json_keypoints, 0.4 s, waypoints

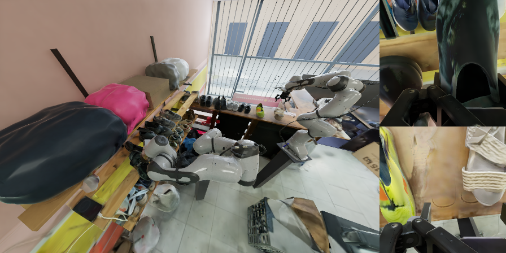R 539 -693 216, 0 0 -100, -64 -77 0, 89. L -54 971 269, 17 57 -80, -83 53 20, 69. Camera -481 698 968, 72 -13 -69, -18 -98 0
{"right": {"points": [538.6, -693.2, 335.9, 573.4, -650.9, 216.1, 503.9, -734.6, 215.7]}, "left": {"points": [-74.4, 902.7, 365.9, -90.7, 994.6, 278.3, -17.3, 947.8, 260.7]}}

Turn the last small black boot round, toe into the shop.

{"right": {"points": [538.7, -693.1, 335.9, 573.5, -650.8, 216.1, 504.0, -734.5, 215.7]}, "left": {"points": [-48.8, 975.2, 338.0, -41.7, 1069.5, 260.2, -0.3, 1045.4, 250.3]}}
